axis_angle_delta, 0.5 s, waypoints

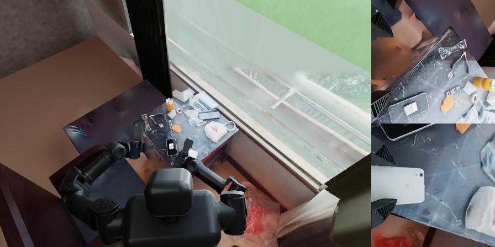R 470 -99 44, 45 -22 -87, -47 -89 -1, 57. L 526 176 157, 56 -10 -82, -18 -98 0, 87. Camera -170 -42 1420, 55 -3 -83, -7 -100 0

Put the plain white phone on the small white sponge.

right position: -0.3 -0.1 -0.2; rotation: -0.45 0.89 -0.02 0.5; gripper: 8.7
left position: 0.0 0.0 0.0; gripper: 8.8
